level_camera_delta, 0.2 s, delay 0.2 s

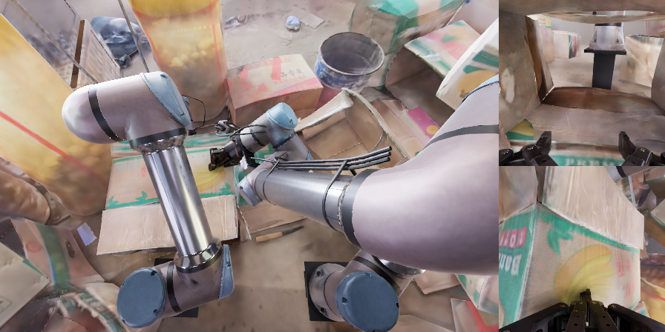R -140 624 295, -74 66 -15, -64 -75 -13, 0. L -251 811 361, 21 44 -87, -97 0 -23, 88. Camera 941, -2 90 43, 100 2 0

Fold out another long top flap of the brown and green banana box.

R500500500500500500499 L503507480512503503499
